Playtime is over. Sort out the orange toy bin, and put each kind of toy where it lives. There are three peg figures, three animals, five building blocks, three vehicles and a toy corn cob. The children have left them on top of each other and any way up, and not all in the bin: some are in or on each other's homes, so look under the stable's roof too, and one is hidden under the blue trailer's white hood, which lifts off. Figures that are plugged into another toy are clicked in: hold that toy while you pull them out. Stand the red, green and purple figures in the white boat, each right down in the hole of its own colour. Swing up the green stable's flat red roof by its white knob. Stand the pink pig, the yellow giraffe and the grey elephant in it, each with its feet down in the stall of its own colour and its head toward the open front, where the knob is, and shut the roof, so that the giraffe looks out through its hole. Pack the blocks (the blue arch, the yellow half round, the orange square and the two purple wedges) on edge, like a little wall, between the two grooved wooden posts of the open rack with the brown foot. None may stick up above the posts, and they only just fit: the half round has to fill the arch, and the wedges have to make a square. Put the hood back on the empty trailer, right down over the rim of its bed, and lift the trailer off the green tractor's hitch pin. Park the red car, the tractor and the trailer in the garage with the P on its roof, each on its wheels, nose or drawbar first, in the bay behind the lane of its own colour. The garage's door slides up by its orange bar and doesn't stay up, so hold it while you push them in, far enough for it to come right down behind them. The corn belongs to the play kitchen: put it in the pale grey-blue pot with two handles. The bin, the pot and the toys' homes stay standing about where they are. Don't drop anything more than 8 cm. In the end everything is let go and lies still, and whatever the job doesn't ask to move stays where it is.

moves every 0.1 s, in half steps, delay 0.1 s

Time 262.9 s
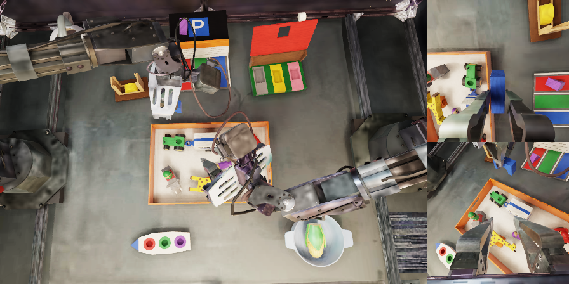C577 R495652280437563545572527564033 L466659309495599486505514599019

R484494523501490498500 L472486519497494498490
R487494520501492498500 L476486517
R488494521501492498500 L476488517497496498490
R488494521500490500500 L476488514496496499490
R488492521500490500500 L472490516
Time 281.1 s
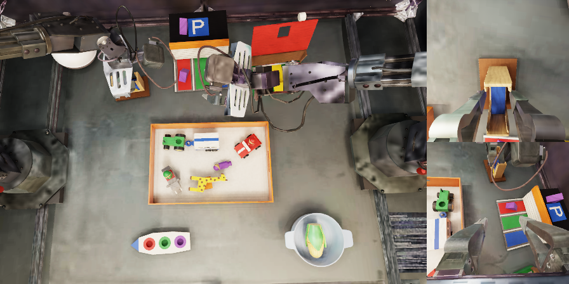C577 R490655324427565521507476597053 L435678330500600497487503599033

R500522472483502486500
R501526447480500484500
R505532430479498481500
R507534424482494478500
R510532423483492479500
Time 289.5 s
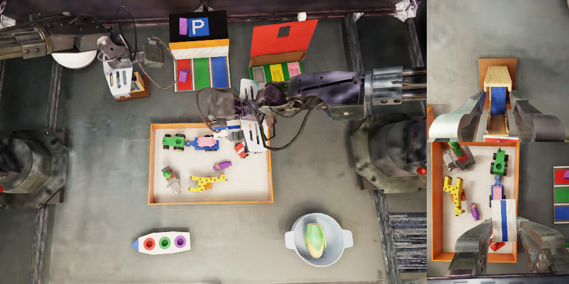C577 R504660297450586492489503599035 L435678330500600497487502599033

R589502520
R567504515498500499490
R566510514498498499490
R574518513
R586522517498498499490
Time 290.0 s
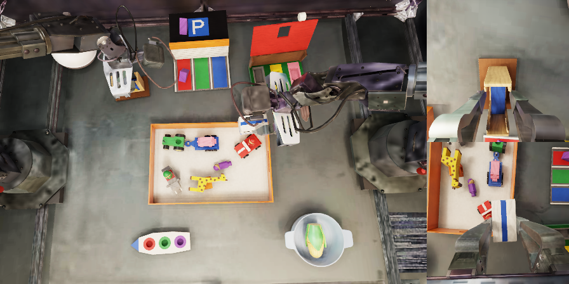C577 R520660300451586490485503599035 L435678330500600497487502599033

R561518513
R561524510496500499490
R568530511497496498490
R580536515
R580544515497498498490
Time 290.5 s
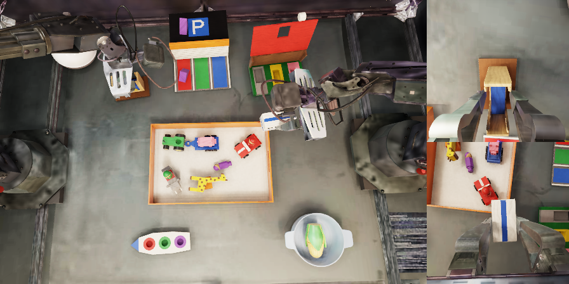C577 R533664304451586488480502598035 L435678330500600497487502599033

R578550514
R574552510495500496490
R549536503494502498490
R538534500494502498490
R535538497495502496490
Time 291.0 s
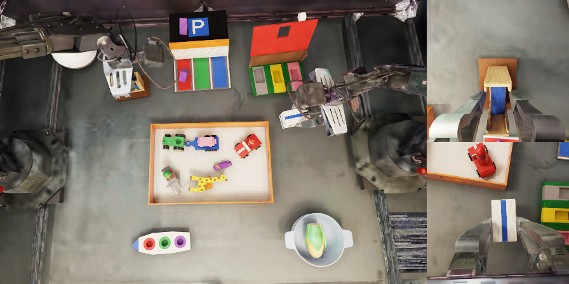C577 R546671307450586488477501597035 L435678330500600497487502599033

R534540499494502495490
R531538496494502495490
R529534495492502497490
R523532493492502497490
R519530492494504495490
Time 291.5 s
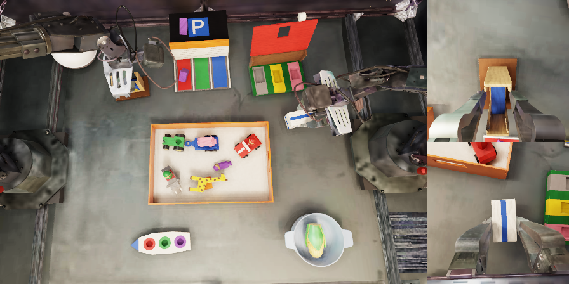C577 R551677308450586487475500597035 L435678330500600497487502599033

R516528490494504495490
R516528490494502495490
R512526489492502497490
R509524492494502495490
R507518491494502495490
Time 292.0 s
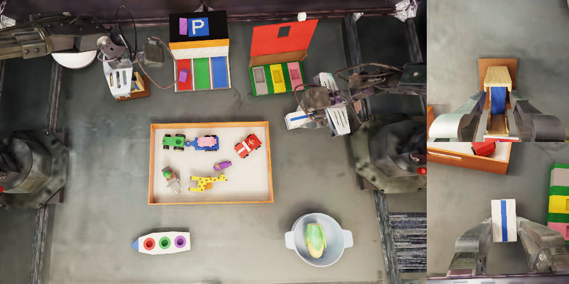C577 R551680309450586487476500597035 L435678330500600497487502599033

R509514489494502495490
R509510489494502498490
R509510489
R509510489495500496515
R510512487494500495515
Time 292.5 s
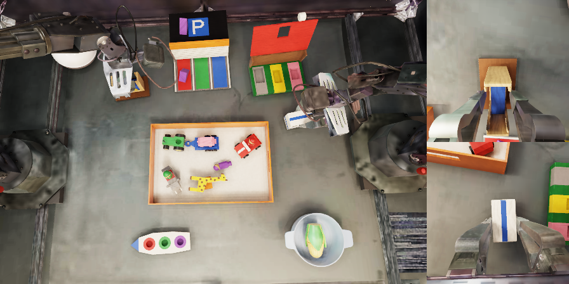C577 R551681309450586487477501597036 L435678330500600497487502599033

R509510489495500496511
R506506492
R504502495
hold
hold
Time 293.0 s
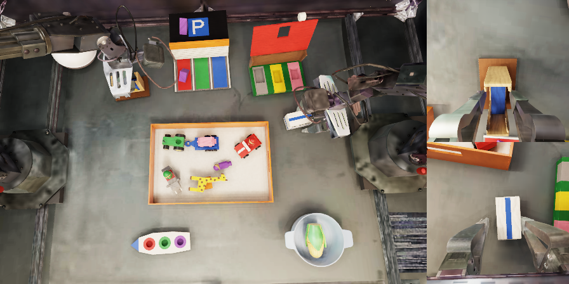C577 R552682308452586486477503597048 L435678330500600497487502599033

hold
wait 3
R499494502
R500490503
R511472506
R519454508
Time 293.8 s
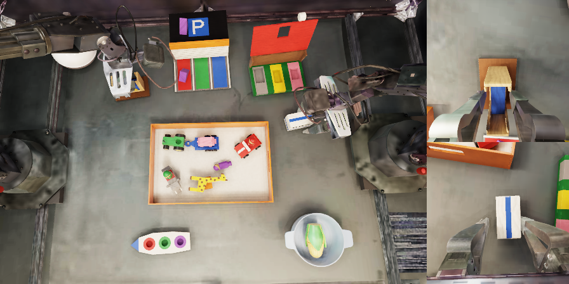C577 R553681307453587485477504597048 L435678330500600497487502599033

R524434514505500504500
R526420518509500505500
R508408535520502511490
R489400550527502514490
R467394563533506519494
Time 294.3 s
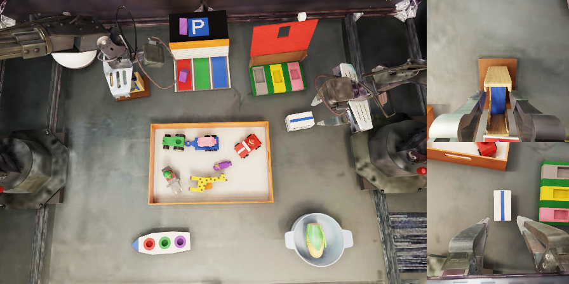C577 R558667310450586490478498597042 L435678330500600497487502599033

R458390572537508521500
R452386577538510520500
R449384574536512519500
R447382573532516518500
R447382573531520519500
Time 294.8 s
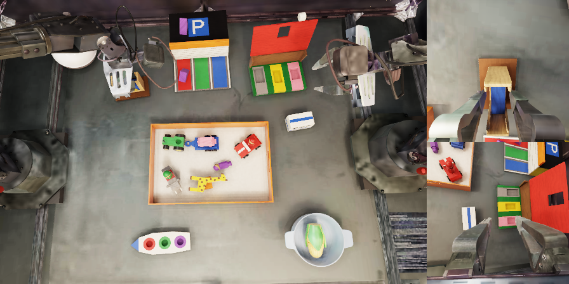C577 R551645325440579515488473596039 L435678330500600497487502599033

R444382573529522521500
R441384571528522522500
R434384567526522526500
R430384562523520529500
R420386552521516535500
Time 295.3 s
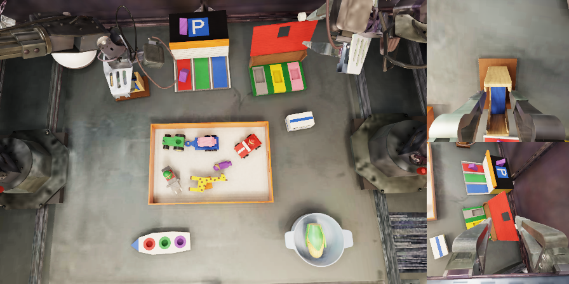C577 R540622339435565539511457590039 L435678330500600497487502599033

R412388543519514541500
R411406521513506538500
R412422504510500536500
R421436496506496531500
R422450479503490528500
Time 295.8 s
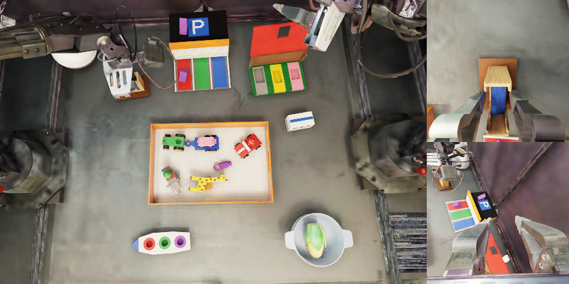C577 R524607345426545549530456585039 L435678330500600497487502599033

R422462463499488527500
R428470458497486526500
R432482451497484520500
R436494449493482515500
R437502445493482512500
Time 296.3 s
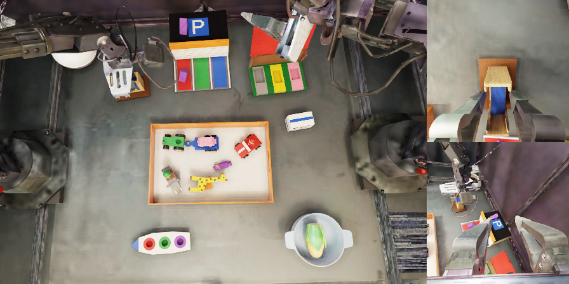C577 R510605338416535541529465589039 L435678330500600497487502599033

R442510441490482510500
R446518442489482507500
R451524440488482506500
R459532439488482503500
R465542439486482499500
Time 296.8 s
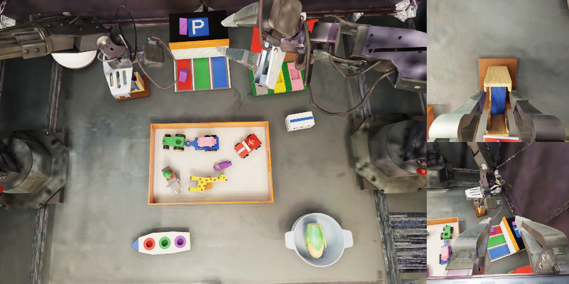C577 R498613325411537528519474595039 L435678330500600497487502599033

R469546439488488496500
R480526461493492499500
R488504480
R494490495
R494486498
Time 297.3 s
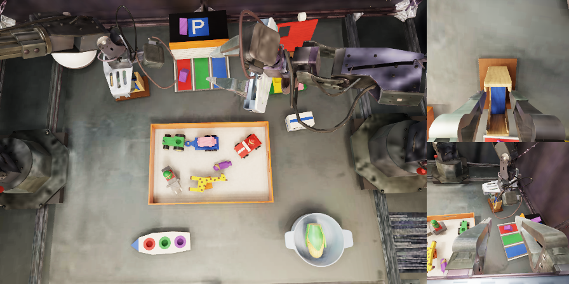C577 R494621317411542520512481597039 L435678330500600497487502599033

R494488498
R494486498
R494488498
R496490499
R497492498
